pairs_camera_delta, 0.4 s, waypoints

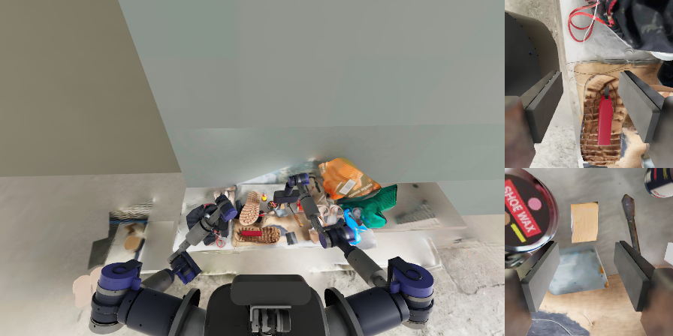R 209 249 1471, -1 57 82, 100 -6 6, 44. L -142 345 1239, -1 64 76, 1 -76 64, 44. Camera 1339, 1 -65 -76

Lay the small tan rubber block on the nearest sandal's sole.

R: position x=+3 y=+14 z=+38 rotation rx=+0.3 ry=-0.1 rz=+0.8 grip=-1 | L: rotation rx=+0.0 ry=+0.1 rz=+0.0 grip=-2
